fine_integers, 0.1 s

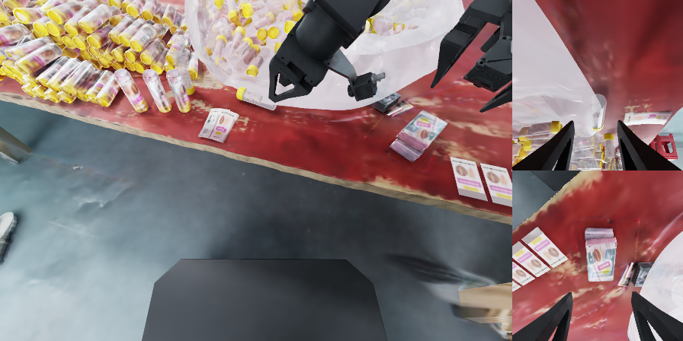R 438 -236 104, 9 -10 -99, 74 68 0, 58. L 515 -15 46, 19 39 -90, -91 43 0, 42. Base. Camera 219 25 274, 51 0 -86, 0 -100 1
43815,-23601,10390,12128,27663,-861,5805,51489,-1457,4633,-14705,23134,3317,4177,0,0,0

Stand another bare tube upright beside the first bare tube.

43811,-23610,10383,12115,27682,-837,5844,51750,-1154,3957,-14486,23155,3341,4274,0,2,4
